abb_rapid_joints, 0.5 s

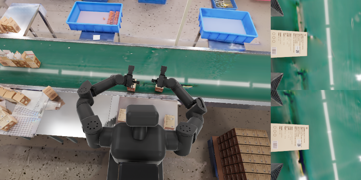R joints -54 -34 55 -82 -112 38 -69, 596 -178 122, 49 -8 -87, -17 -98 -1, 108. L joints -71 31 -81 -84 119 34 59, 584 85 127, 51 -6 -86, -10 -99 1, 108. Camera -185 15 1343, 49 2 -87, 7 -100 1
T_ROB_R: MoveAbsJ [-54.3,-33.6,54.9,-82.3,-111.7,37.7,-69.2], vmax, fine, tool0;
T_ROB_R: g_MoveTo 108.0;
T_ROB_L: MoveAbsJ [-71.4,31.4,-81.4,-84.3,118.9,33.8,58.8], vmax, fine, tool0;
T_ROB_L: g_MoveTo 108.0;

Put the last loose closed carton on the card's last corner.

T_ROB_R: MoveAbsJ [-55.0,-28.3,59.4,-68.1,-102.7,36.1,-56.6], vmax, fine, tool0;
T_ROB_R: g_MoveTo 99.8;
T_ROB_L: MoveAbsJ [-69.0,24.7,-85.4,-70.3,111.3,32.1,48.0], vmax, fine, tool0;
T_ROB_L: g_MoveTo 100.3;
